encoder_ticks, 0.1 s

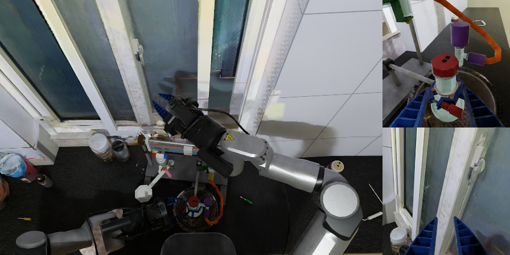R joints -114 -64 84 -106 -34 22 -23, 540 79 528, 68 71 -15, 73 -65 22, 23. L joints -38 69 -80 -114 47 -18 92, 307 21 134, 34 -91 -26, -94 -35 0, 47. Camera 45 -24 1316, 45 1 -89, -1 -100 -2
756,1318,3006,839,1661,2299,1789,23,1613,2833,1138,756,2580,1839,3097,47

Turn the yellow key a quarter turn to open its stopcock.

715,1346,3003,867,1531,2420,1737,24,1613,2833,1138,756,2580,1839,3097,49
